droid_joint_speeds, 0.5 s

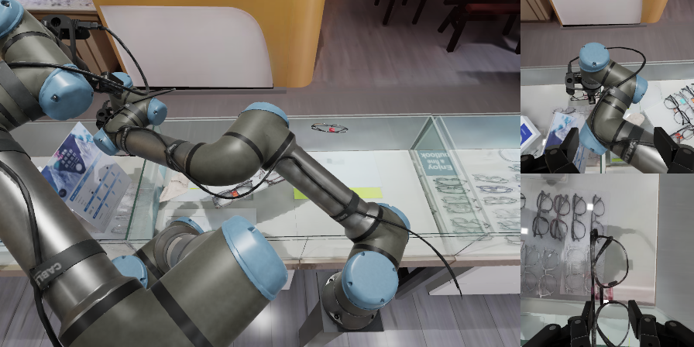R joints -31 -153 -40 -69 97 -36, 549 439 15, -2 20 -98, 100 9 0, 46. L joints -46 -55 -109 -85 72 42, 380 343 420, 49 -1 -87, -2 -100 0, 88. Camera -196 -28 916, 57 -1 -82, -2 -100 0

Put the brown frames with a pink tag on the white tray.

[0.00, 0.04, 0.06, -0.10, 0.00, 0.00, 0.93, 0.00, 0.00, 0.00, 0.00, 0.00, 0.00, 0.00]
